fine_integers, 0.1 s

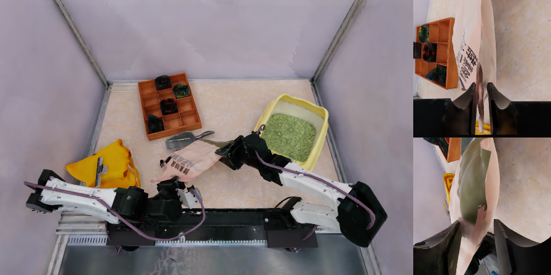R 227 -47 155, 58 59 -56, -37 -42 -83, 39. L 110 111 187, 71 -50 -49, -67 -29 -68, 10. Camera -166 -16 970, 50 3 -87, 0 -100 -3
22696,-4716,15463,-20519,8008,-4635,3920,10962,11064,18688,-18883,17765,-15000,1038

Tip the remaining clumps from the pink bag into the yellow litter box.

22041,-3446,19840,-20780,7678,-3206,0,10574,9461,22069,-20412,18835,-14903,0
